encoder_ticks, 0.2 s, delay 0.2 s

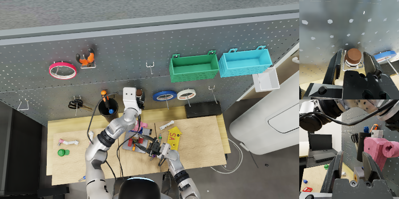R joints -22 -13 32 20 37 -32 49, 262 46 283, 30 89 34, 95 -31 -1, 34. L joints -72 32 -35 13 -77 43 45, 460 63 331, 90 -11 -43, -12 -99 -1, 40. Camera 75 -10 1257, 36 2 -93, 8 -100 1
1800,1901,2409,2280,2464,1686,2605,34,1233,2411,1645,2200,1176,2541,2560,40

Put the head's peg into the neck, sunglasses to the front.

1800,1901,2409,2280,2464,1686,2605,34,1243,2412,1635,2192,1175,2552,2555,41
